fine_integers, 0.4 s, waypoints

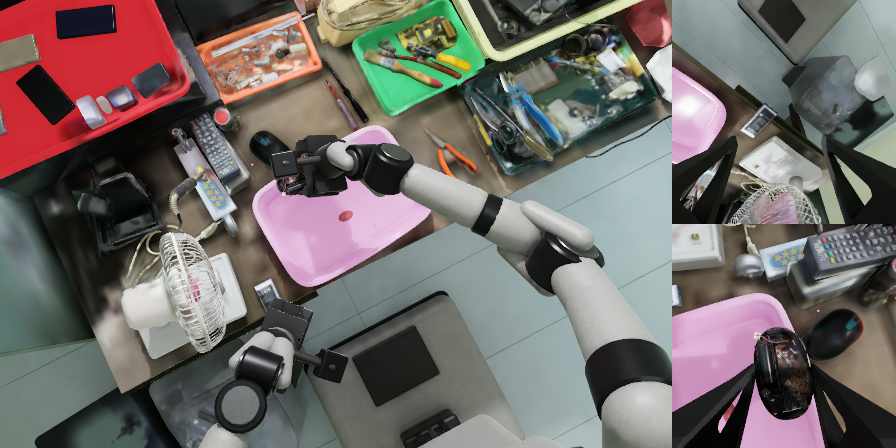R 552 16 72, 16 54 -83, 96 -27 2, 58. L 296 174 143, -3 -1 -100, -69 73 2, 89. Camera 320 58 1102, 12 -6 -99, -46 -89 0
55170,1589,7250,-21555,-16508,-6789,5750,29551,17415,14347,11499,-28882,-67,8933

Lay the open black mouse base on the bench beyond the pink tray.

58722,-362,7185,-25371,-11427,-8392,2581,29549,17415,14345,11499,-28882,-67,8996
